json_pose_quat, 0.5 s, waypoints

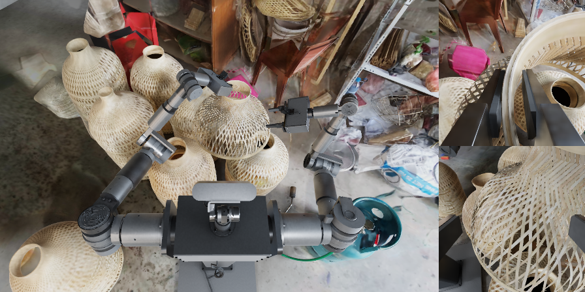R 465 -217 908, 20 85 -48, 97 -23 0, 80. L 656 -41 908, 48 -61 -63, -76 -64 3, 12. Camera -142 29 1736, 49 -2 -87, -1 -100 2
{"right": {"position": [0.465, -0.217, 0.908], "rotation": [0.316, -0.677, -0.532, -0.398], "gripper": 0.080}, "left": {"position": [0.656, -0.041, 0.908], "rotation": [0.195, 0.822, -0.375, 0.383], "gripper": 0.012}}

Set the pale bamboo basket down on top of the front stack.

{"left": {"position": [0.581, -0.166, 0.848], "rotation": [0.264, 0.724, -0.510, 0.382], "gripper": 0.000}}
